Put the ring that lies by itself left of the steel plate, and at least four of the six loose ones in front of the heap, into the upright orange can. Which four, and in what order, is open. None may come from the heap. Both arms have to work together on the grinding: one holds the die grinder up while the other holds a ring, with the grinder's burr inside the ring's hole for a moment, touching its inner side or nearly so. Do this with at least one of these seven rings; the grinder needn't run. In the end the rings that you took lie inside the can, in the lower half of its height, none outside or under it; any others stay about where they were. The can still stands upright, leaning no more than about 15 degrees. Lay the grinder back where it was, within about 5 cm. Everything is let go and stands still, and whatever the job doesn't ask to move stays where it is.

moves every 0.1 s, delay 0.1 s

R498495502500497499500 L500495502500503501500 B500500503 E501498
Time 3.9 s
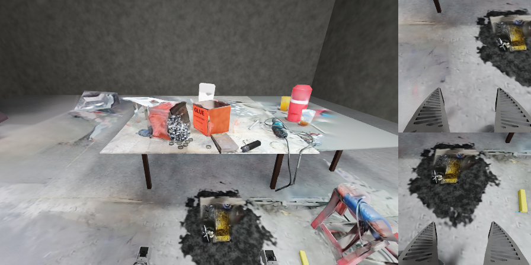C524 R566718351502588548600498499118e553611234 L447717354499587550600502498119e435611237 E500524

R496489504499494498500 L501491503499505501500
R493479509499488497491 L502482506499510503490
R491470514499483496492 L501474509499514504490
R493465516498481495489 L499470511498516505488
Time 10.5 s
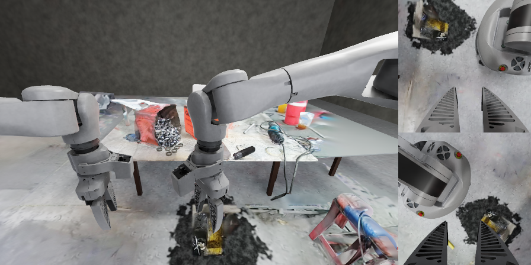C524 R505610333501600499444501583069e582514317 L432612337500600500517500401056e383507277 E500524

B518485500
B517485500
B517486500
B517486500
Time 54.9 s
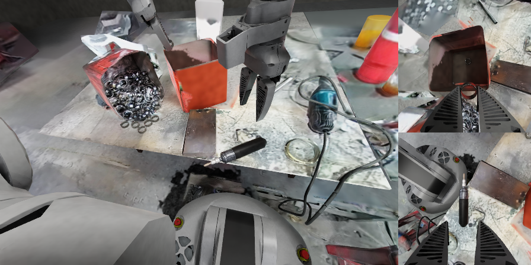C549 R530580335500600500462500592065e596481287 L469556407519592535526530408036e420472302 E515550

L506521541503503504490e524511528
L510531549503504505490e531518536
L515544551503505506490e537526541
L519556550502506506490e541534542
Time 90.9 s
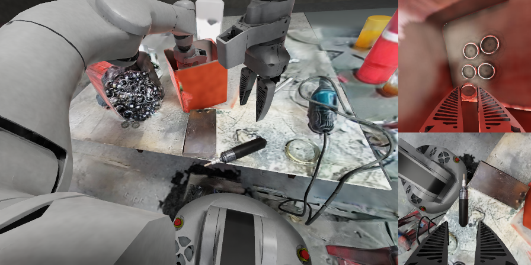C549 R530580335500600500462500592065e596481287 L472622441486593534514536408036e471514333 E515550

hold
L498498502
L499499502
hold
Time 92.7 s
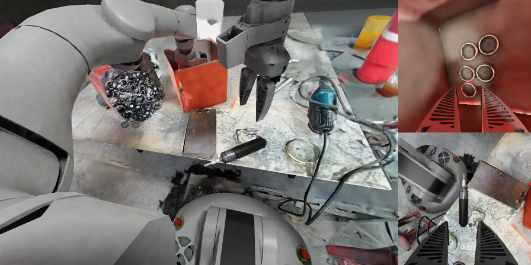C549 R530580335500600500462500592065e596481287 L473623441486593534513536408053e471515333 E515550

L508455502500499495500
L509447500501499494500
L508444498501499493500
L505443492500499493500
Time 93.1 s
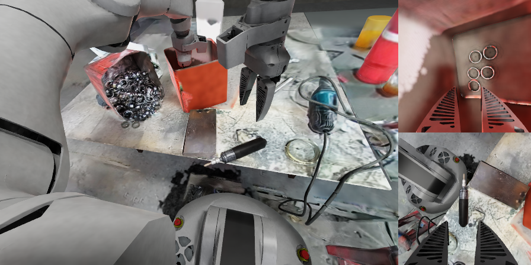C549 R530580335500600500462500592065e596481287 L476607441492594534516535408053e467505332 E515550

L502443488500499493500
L499446479501498492500
L496449473501498492500
L491453467501498492500
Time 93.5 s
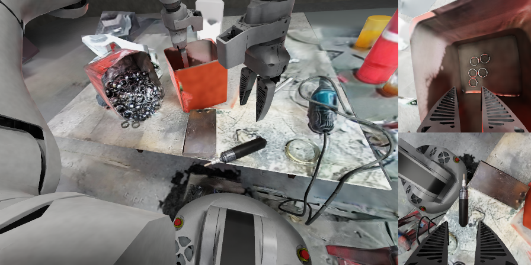C549 R530580335500600500462500592065e596481287 L477587434501594534520533408053e455489326 E515550

L489457464501498492500
L486461460501498492500
L485464458501498492500
L488463462500499492500
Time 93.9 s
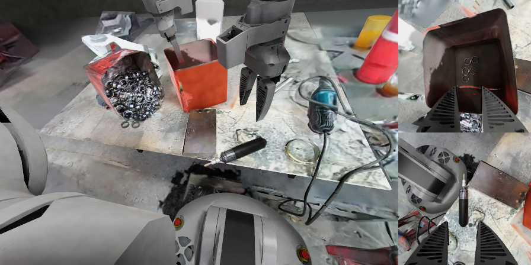C549 R530580335500600500462500592065e596481287 L474572419510593534524531408053e435476315 E515550

L491461466500499492500
L495468476500499493500
L497476485500498495500
L498489493
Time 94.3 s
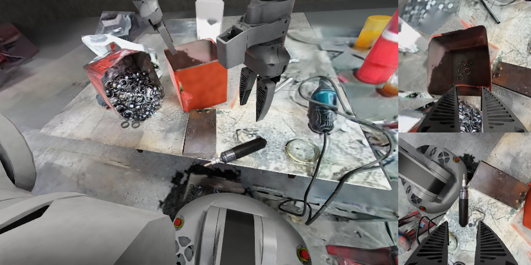C549 R530580335500600500462500592065e596481287 L471559408519592535528529409053e422472304 E515550

L499497496
L499501497
L499502497
L499502497
L499502498
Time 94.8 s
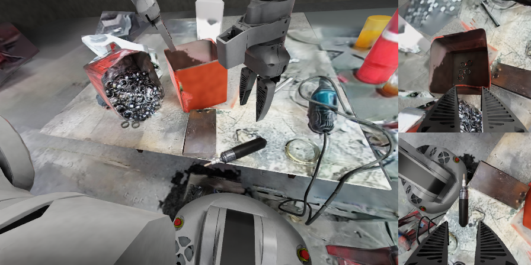C549 R530580335500600500462500592065e596481287 L471556407519591535529529409053e421471302 E515550

hold
hold
hold
hold
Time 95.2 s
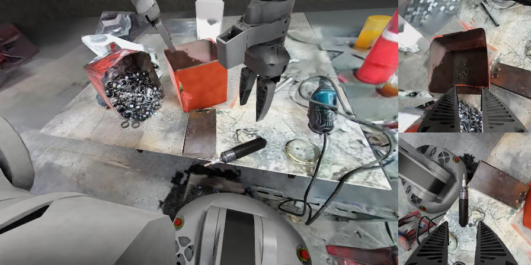C549 R530580335500600500462500592065e596481287 L471557407519592535529529409053e421471302 E515550

hold
hold
hold
hold
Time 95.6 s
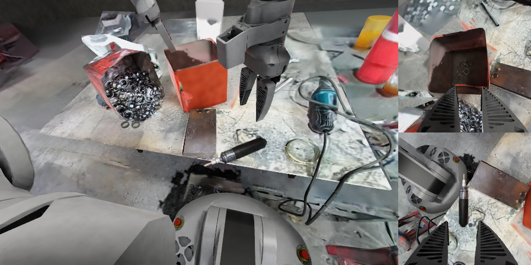C549 R530580335500600500462500592065e596481287 L471557407519592535529528409053e421471302 E515550

hold
hold
hold
hold
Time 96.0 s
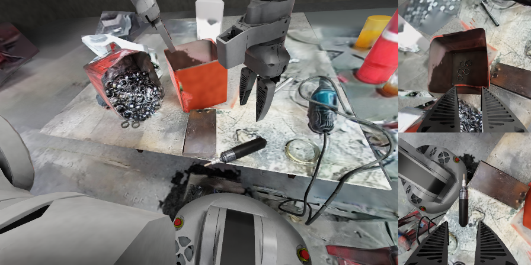C549 R530580335500600500462500592065e596481287 L471557407519592535529528409053e421471302 E515550

done
